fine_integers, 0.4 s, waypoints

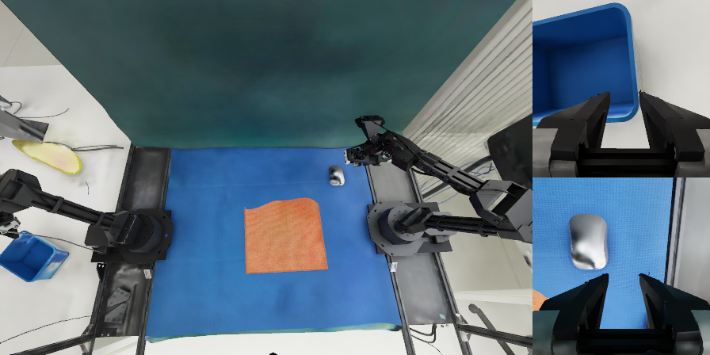R 216 -336 142, 16 0 -99, 1 -100 0, 30. L 8 909 87, -56 10 -82, 52 81 -26, 27. Camera -176 3 944, 40 0 -92, -3 -100 -2
21633,-33571,14181,31290,116,2560,2974,767,90936,8726,-8023,-24110,1173,2702

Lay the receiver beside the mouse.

21612,-33589,14180,31281,110,2555,3016,1785,90933,12769,-8172,-23874,811,2756
